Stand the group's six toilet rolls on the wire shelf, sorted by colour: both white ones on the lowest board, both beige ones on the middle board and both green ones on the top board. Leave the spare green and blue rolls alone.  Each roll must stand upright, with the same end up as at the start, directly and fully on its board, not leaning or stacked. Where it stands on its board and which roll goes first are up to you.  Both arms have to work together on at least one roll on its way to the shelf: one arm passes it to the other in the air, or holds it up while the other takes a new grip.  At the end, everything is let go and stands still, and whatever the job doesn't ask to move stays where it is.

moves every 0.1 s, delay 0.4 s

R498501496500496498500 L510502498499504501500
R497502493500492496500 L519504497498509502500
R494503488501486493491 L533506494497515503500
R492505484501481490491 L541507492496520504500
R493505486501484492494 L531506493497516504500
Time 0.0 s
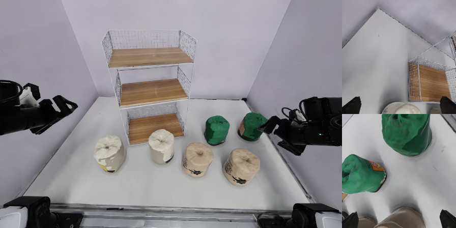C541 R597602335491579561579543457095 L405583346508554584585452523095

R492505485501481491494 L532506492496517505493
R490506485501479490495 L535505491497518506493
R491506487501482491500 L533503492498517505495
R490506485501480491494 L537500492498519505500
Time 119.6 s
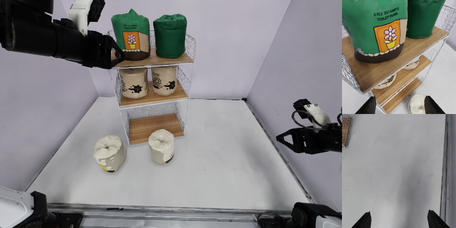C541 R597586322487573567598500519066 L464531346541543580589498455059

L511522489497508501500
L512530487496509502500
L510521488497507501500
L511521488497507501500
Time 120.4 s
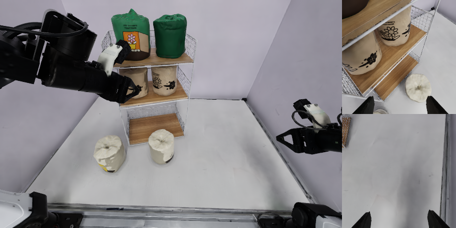C541 R597586322487573567598500519066 L471555341545558568583502444063

L513523489498507500500
L515532488496508502500
L511524490497507501500
L512522491497507500500
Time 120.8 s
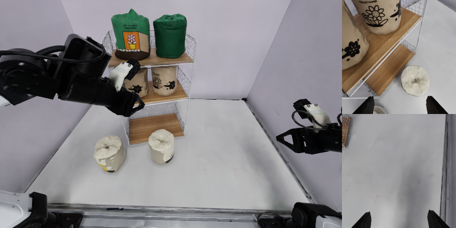C541 R597586322487573567598500519066 L474566339545564562579503439063

L515526492497507500500
L517537490495508502500
L514529491496507502500
L516530492496507501500
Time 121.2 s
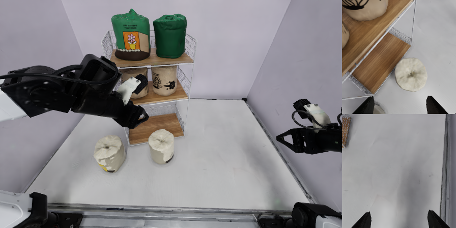C541 R597586322487573567598500519066 L477576336546568556575504434063

L516532493496507501500
L517537492496508501500
L515531492496507501500
L515526494497506500500
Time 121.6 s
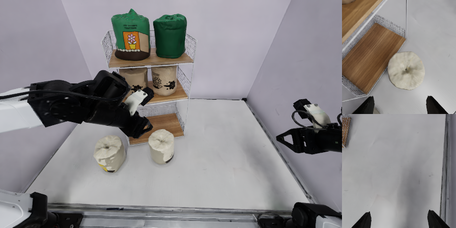C541 R597586322487573567598500519066 L480586334547572551571503430063

L515519496498505499500
L514517497498504499500
L512518497498504500500
L510516496498504500500
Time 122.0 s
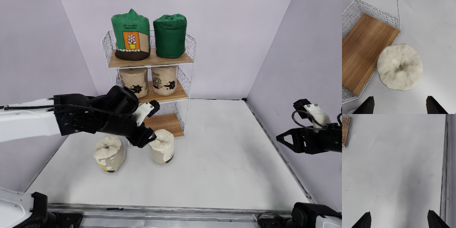C541 R597586322487573567598500519066 L483597333547576545568502426063

L508512496498504500500
L507510496498503500500
L507510496498503500500
L506511496498503500500
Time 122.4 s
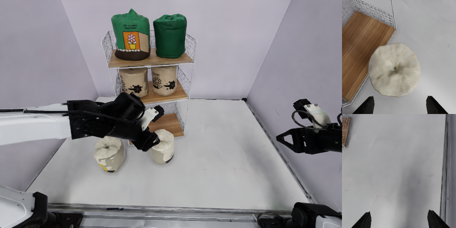C541 R597586322487573567598500519066 L486603333548577543566501425063

L506512496498503500500
L505509495
L504506496
L503503496
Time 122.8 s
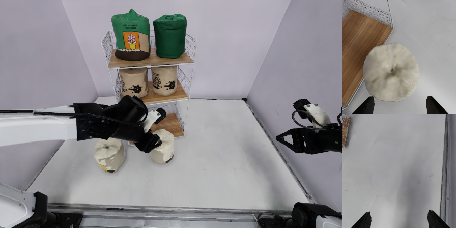C541 R597586322487573567598500519066 L487606333549577541564500423063

L502502495
L501503495
L501503495
L501503496
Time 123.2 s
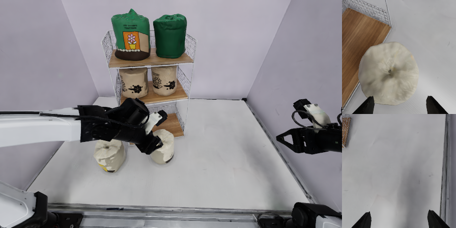C541 R597586322487573567598500519066 L488608333549577540564500423063

L501502497
L500502498
hold
hold
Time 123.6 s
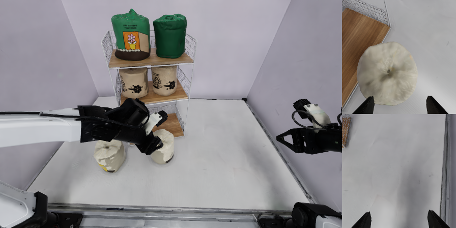C541 R597586322487573567598500519066 L489608333550577540563499422063

hold
hold
L507503502504499504500
L514505504508499507500
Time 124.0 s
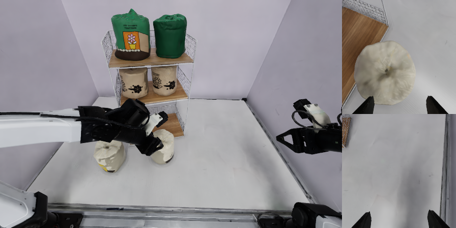C541 R597586322487573567598500519066 L489608332550577539562499422063

L522507507512499510500
L526501514516498511500
L521497519516496507500
L515498520514496504500
L506504518511495502500
L504507517508496500500
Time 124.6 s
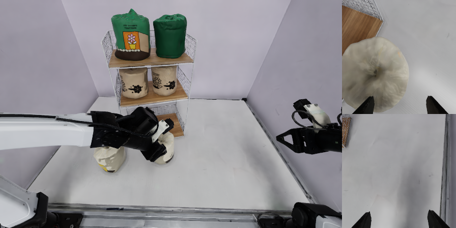C541 R597586322487573567598500519066 L493614330544581539559506420063

L504509515507496499500
L503513513505497499500
L503514513504497500500
L502517512502498501500
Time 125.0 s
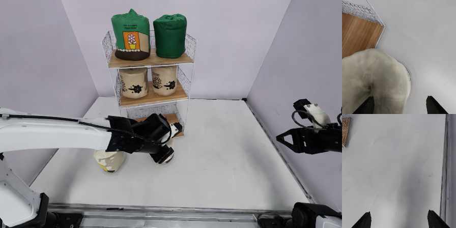C541 R597586322487573567598500519066 L498618332539579547559517421063

L500514509
L497512506
L497509502499499501495
L496508502499499501495
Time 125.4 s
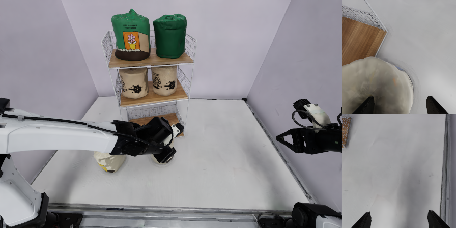C541 R597586322487573567598500519066 L500620335540576551560520423063

L496507502499499501493
L496507501498499502493
L496507500498499502493
L497507499498500502493
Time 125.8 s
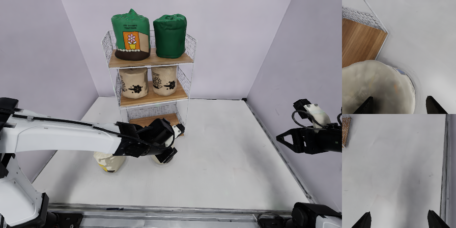C541 R597586322487573567598500519066 L501622336540575553561521423061

L498506498498500502493
L498506498498500502493
L498506497498500502493
L499506497498500501493
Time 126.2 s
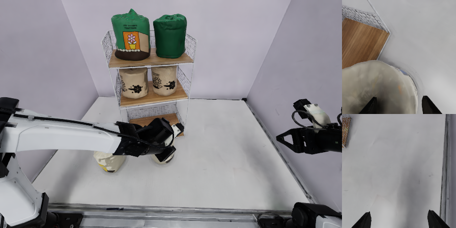C541 R597586322487573567598500519066 L500622338540575553562521424052

L499506496498501501493
L499506496498501501493
L499506495498501502493
L499506495498501502493
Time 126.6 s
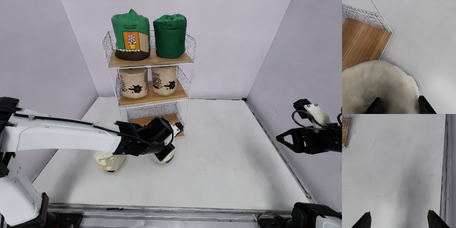C541 R597586322487573567598500519066 L500622338539575554562522425043

L499506495498501502493
L499506495498501502495
L499506495498501502495
L499497495498501502506
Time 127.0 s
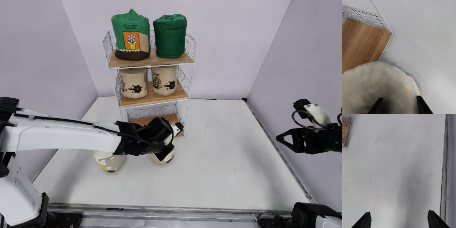C541 R597586322487573567598500519066 L500622339539574554562522425038

L499487495498501502500
L499477495498501502500
L499467496
L500468498
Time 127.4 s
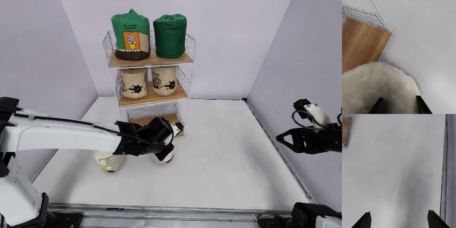C541 R597586322487573567598500519066 L500622339539574554562522425037

L502469501
L504470504504499495500
L506469505505499494500
L506469505505499494500
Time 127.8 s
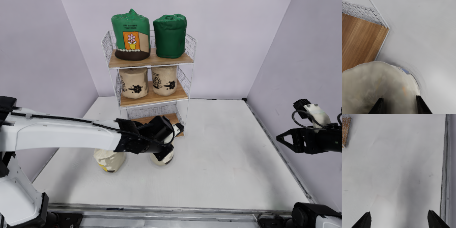C541 R597586322487573567598500519066 L499622337537579550560521423037

L506470505505499494500
L507471506505499494500
L505476505505499494500
L503485504504498496500
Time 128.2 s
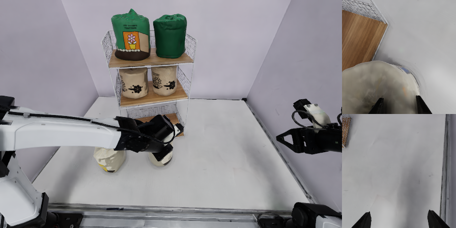C541 R597586322487573567598500519066 L498622336535581548559521422037

L501495503502498499500
L500502503
L501503503
L501504503
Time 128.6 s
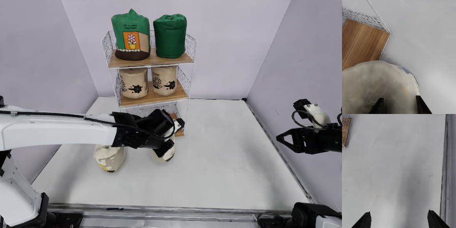C541 R597586322487573567598500519066 L500615336539578550560520422037

L501504502
L501504501
L501505501
L501505501
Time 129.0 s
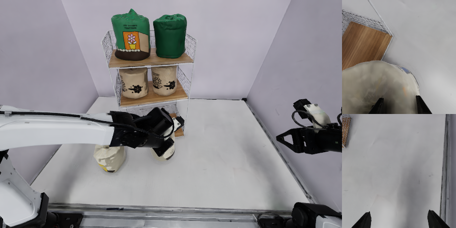C541 R597586322487573567598500519066 L500613337539576551561521423037

L501505501
L501504500
hold
hold
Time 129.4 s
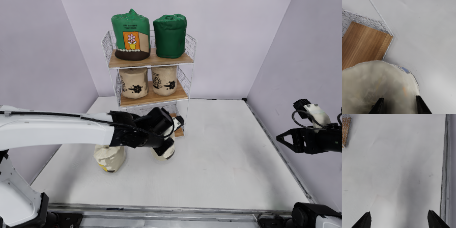C541 R597586322487573567598500519066 L500613337539576552561521424036

hold
hold
L497500496504500501500
L493500492508500502500
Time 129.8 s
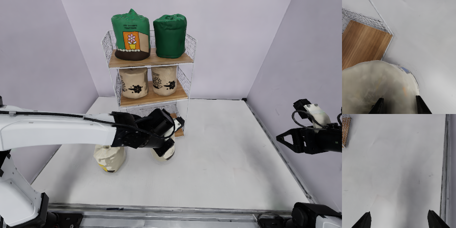C541 R597586322487573567598500519066 L500614337538577552561521424036

L488501486514499503500
L481502480518499505500
L475495479523498504500
L475487482526497502500
L481484492522496500500
L482484495520496500500
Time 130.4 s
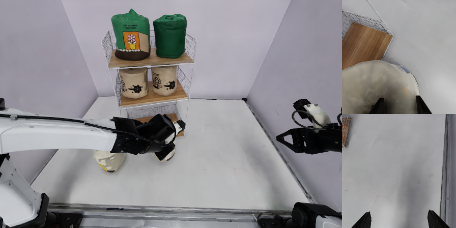C541 R597586322487573567598500519066 L499617334536574556561527425036

L482487497519495501500
L478491494518496502500
L480492493515497503500
L482491496514496502500
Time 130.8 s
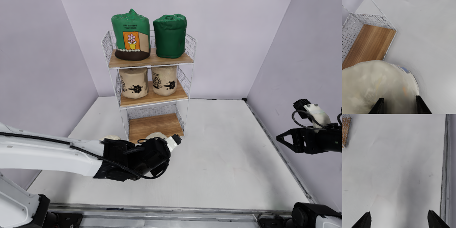C541 R597586322487573567598500519066 L495617327535564569560542431036

L482490499513495501500
L481492498513495502500
L480494497513496502500
L480493497513496502500
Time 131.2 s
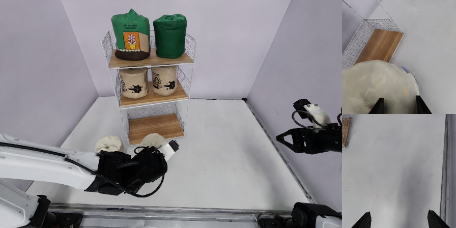C541 R597586322487573567598500519066 L492616324533554577561550438036

L481493499511496502500
L484492500509496502500
L487492502506497502500
L487495502505498503500
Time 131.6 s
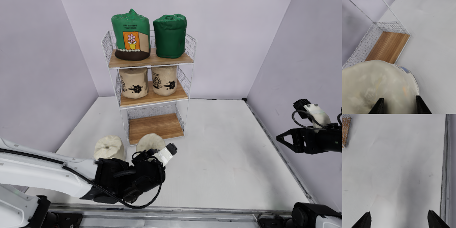C541 R597586322487573567598500519066 L490615323532546583563555445036

L487497501504499504500
L487497501504499504500
L488498501503499504500
L493499500502499502500
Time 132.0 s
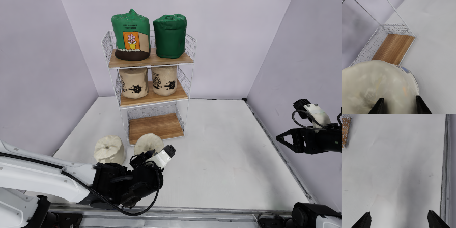C541 R597586322487573567598500519066 L489614323531541586565557449036

L497501500
L498503499
L500503499
L500502499
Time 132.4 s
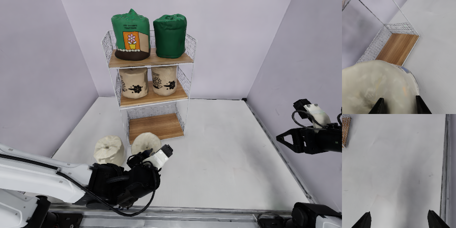C541 R597586322487573567598500519066 L487613323529539587564560452036

L500502500
L500502500
L500502500
L500502500
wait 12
L498502512
L496503523499500501500
L495504533
L495502539
L498501537
L501500535500504498500
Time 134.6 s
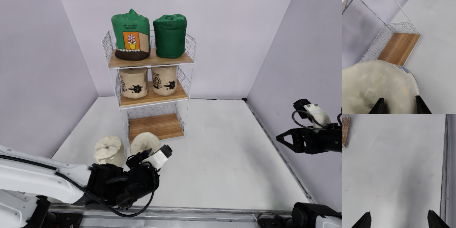C541 R597586322487573567598500519066 L486613323528539588563561453036

L503499535500505498500
L503499536500505498500
L503498537500505498500
L504497537501506497500
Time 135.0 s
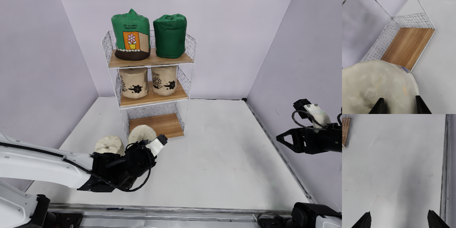C541 R597586322487573567598500519066 L481615336523540588564562455036

L506494538501506496500
L508490538502506495500
L509487539503506494500
L510485540503506494500
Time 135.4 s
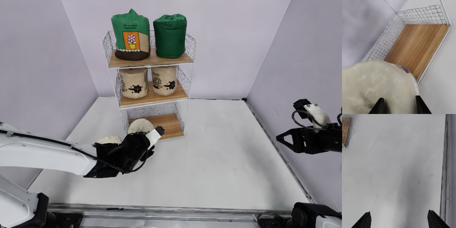C541 R597586322487573567598500519066 L477617347521543588563563454036

L510486530503506494500
L513488520503506494500
L515492512503506494500
L515495510503505495500
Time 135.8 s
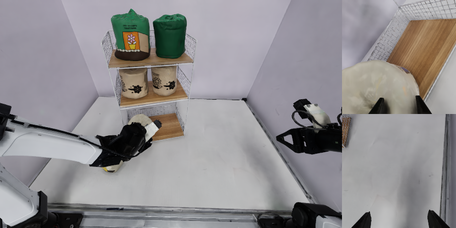C541 R597586322487573567598500519066 L474619358521544587562563453036

L514498510503505494500
L512498509502504495500
L511498507502504496500
L509498506501504496514
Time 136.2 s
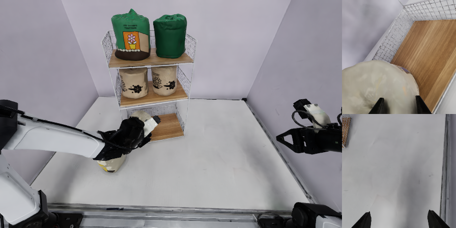C541 R597586322487573567598500519066 L474619363522544587562563453036

L509497506501504496508
L508497506500504496516
L509496505500504496509
L508495507500504497508
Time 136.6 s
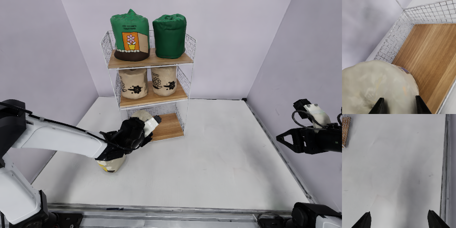C541 R597586322487573567598500519066 L475619364524542588563562453038

L507492510500504497500
L507490506500504497500
L507490502500504497500
L507490496500504497500
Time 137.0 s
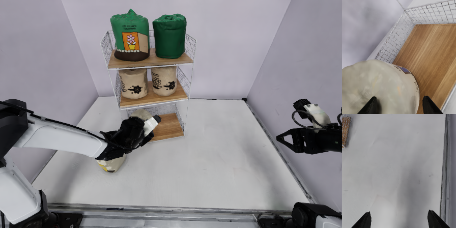C541 R597586322487573567598500519066 L474619365524541588563562454055

L507489493500504498500
L505488491500504498500
L504487490500504497500
L504488490500504497500
